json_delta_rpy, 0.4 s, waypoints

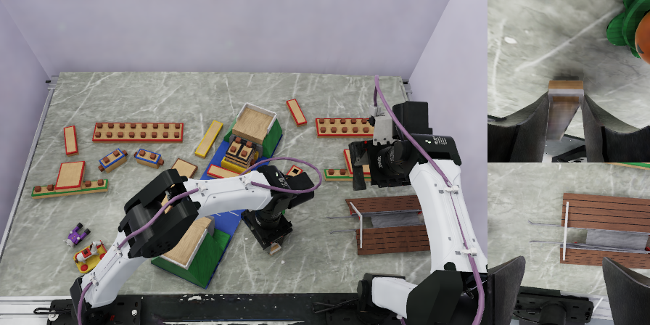R 243 -312 186, 42 6 -91, 11 -99 -1, 78. L 161 -96 19, 1 0 -100, 52 -85 1, 31. Camera -189 9 974, 52 -4 -85, -2 -100 3

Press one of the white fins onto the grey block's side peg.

{"right": {"position": {"x": -0.1, "y": 0.0, "z": -0.2}, "rotation": {"roll": -0.1, "pitch": 0.1, "yaw": 0.0}, "grip": 0.91}, "left": {"position": {"x": -0.1, "y": -0.3, "z": -3.1}, "rotation": {"roll": -0.5, "pitch": 0.0, "yaw": 0.1}, "grip": 0.54}}
